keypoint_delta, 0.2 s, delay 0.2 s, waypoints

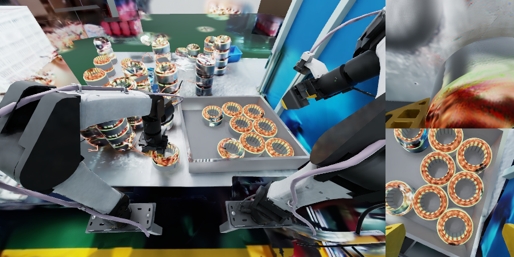R 337 283 359, -22 88 42, 90 1 44, 94. L -145 496 275, -10 98 -15, 99 9 -6, 26. Camera 567, 1 77 64, 100 -1 0

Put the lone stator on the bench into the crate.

R499499500498501497507500501 L504414510494500534546508530
